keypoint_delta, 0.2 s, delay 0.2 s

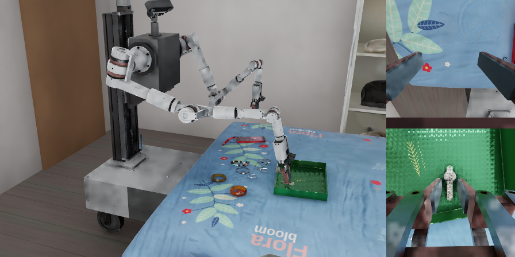R 421 829 1619, 24 97 -6, -47 6 -88, 25. L 378 768 2365, -3 100 4, -37 2 -93, 78. Base. Head -26 50. Camera 888, 0 34 94, 100 0 0

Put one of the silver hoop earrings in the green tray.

R499489502501499504497500496 L500500500500500500500500500 B500500500 E500500
